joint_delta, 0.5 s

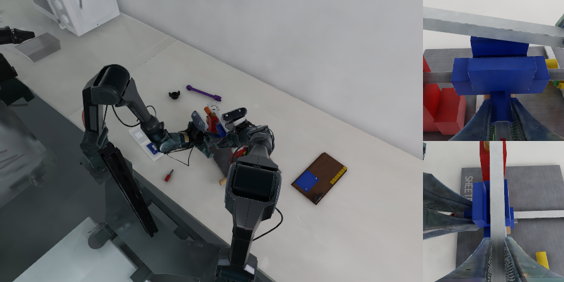R joints 27 103 -59 59 32 -86, 327 -19 127, 24 62 -74, 93 -36 0, 12. L joints -51 111 -33 -41 -49 11, 315 42 73, 83 -32 -46, -34 -94 2, 16. Camera -153 -356 907, 44 39 -81, 67 -75 0

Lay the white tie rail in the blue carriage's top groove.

R496495504490504492488 L505464475439593576484
